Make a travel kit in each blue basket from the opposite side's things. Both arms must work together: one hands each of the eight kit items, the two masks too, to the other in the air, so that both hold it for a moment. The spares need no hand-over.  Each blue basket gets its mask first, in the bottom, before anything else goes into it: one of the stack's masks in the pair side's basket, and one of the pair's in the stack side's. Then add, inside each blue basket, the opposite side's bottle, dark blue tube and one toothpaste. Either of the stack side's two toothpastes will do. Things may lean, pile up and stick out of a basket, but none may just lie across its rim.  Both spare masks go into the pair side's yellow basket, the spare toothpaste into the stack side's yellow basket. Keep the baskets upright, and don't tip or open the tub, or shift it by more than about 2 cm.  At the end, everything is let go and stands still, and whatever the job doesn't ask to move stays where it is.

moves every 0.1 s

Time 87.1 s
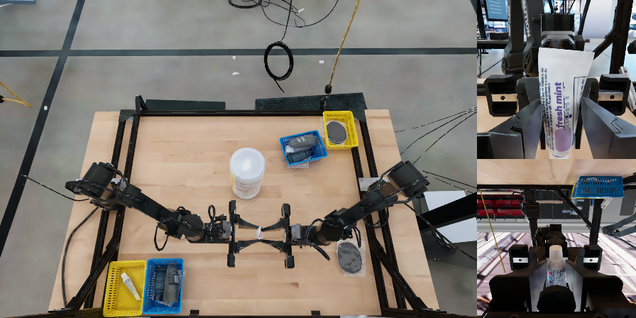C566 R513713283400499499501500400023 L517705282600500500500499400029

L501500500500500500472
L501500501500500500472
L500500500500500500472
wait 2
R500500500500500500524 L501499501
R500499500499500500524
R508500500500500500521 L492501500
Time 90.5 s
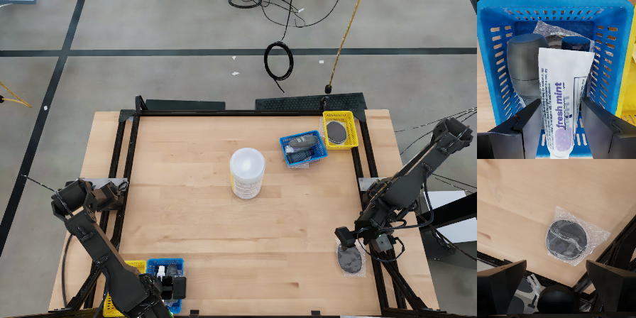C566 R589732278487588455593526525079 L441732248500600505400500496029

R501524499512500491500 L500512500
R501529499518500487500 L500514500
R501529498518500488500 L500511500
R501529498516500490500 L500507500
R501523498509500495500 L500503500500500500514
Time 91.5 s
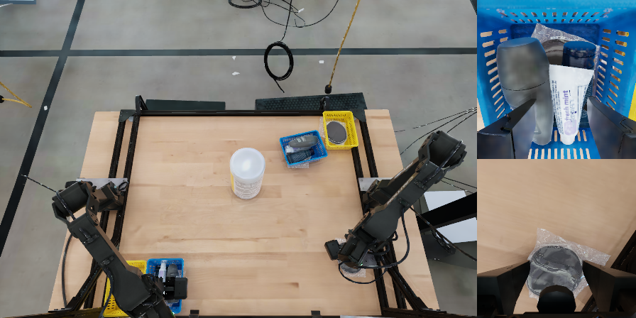C566 R590750277504598483596501529067 L441737248500600504400501497038

R500500500500500500460
R500500500500500500460
R500501501500500500460
R500500500500500500460
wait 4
R499497501 L500495501
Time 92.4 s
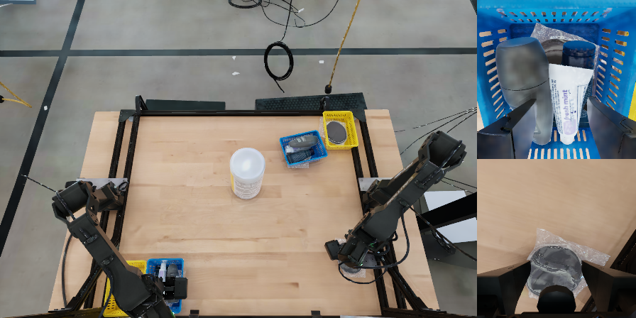C566 R590750277505598483596500529066 L441737248500600504400501497038

R500494501 L500491501
R500478505500506500490 L498480502
R500464509500511500490 L497470503
R501461528501525498490 L492467511499500500540
R502465545502537498490 L487469518499500500540
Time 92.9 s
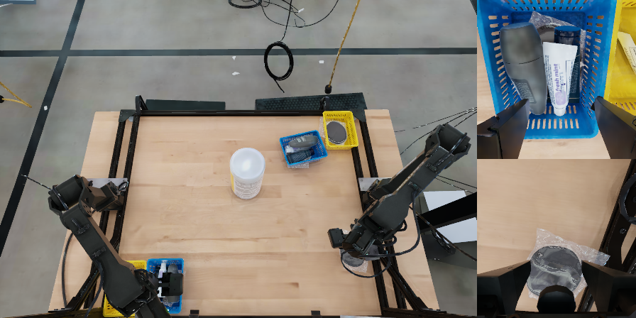C566 R590736284501598482600500506066 L438726252500600505400500496059

R502476552502543497490 L485471520500500500531
R502484550502543497490 L486473519500500500511
R502490547501542498490 L490481513
R503493546501542498490 L494487508
R502495544501543498490 L497494503
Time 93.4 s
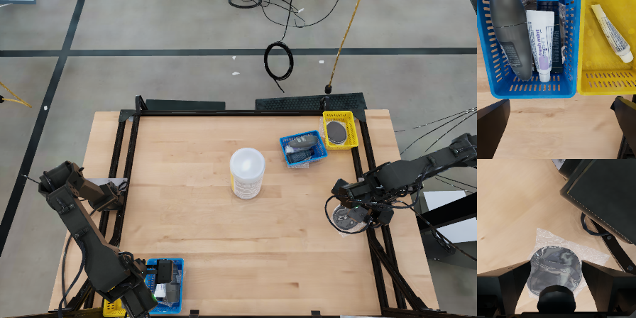C566 R591729308494599488577497436066 L433717258499600505400499496079

R503497543501543498490 L499497500
R503498542501543498490
R503498542501543498490
R502498541501542498490
R502498541500542499490
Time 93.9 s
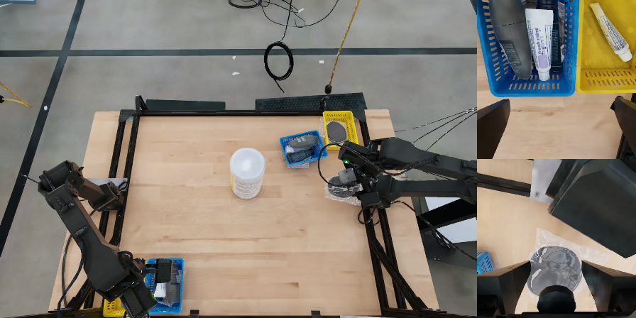C566 R592728329489599496513498401065 L433716258499600505400499496079

R503499541500542499490
R504499541500543499490
R504500541500543498490
R503500542500543499490
R503500544500542499490
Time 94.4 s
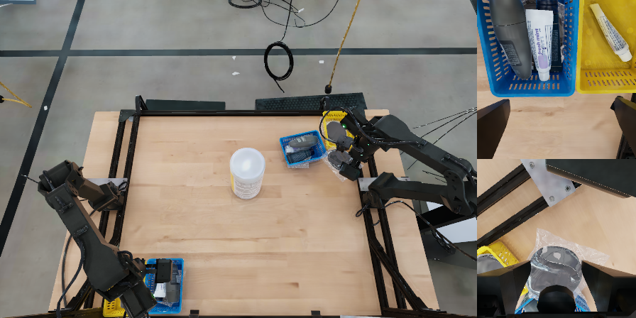C566 R593728349493600502443498418065 L433716258499600505400500496079

R504501546500542499490
R504501549500543500490
R504501551500543500490
R504501554500540500490
R504501555500537500490
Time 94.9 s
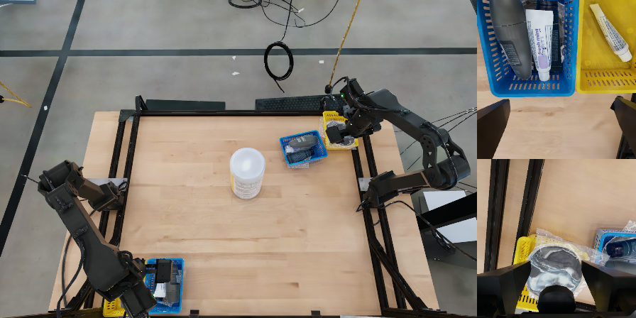C566 R594729371497600506404499471065 L433716258499600505400500496079

R503501542500525500490
R503501528500515500490
R501501512500506500490
R500500505
hold
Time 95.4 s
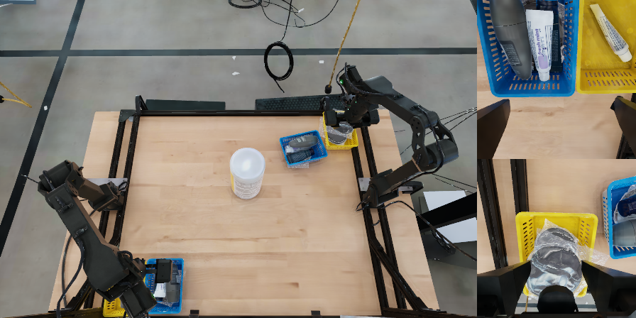C566 R595729383500600506400500496065 L433716258499600505400500496079

hold
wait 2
R500507500
R501514500
R500525500
R500531500
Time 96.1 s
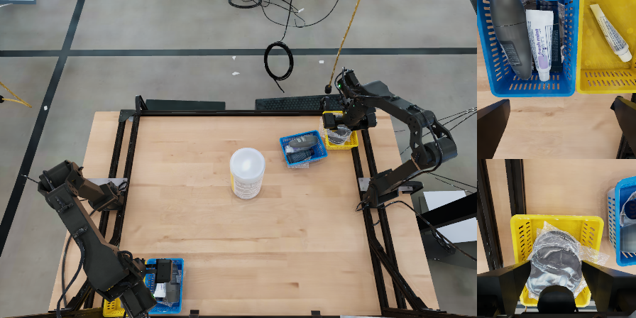C566 R595736383500600507400500496065 L433716258499600505400500496079

R500527500
R500520500
R500512501
R500507500
R500503500499500500514
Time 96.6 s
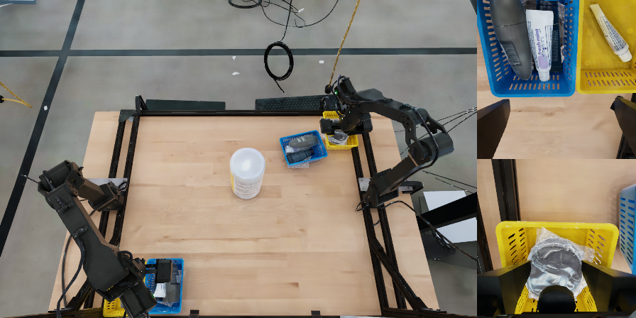C566 R595744384500600507400500496065 L433716258499600505400500496079

R500501500500500500508
R500500500500500500506
hold
hold
hold
R500492500
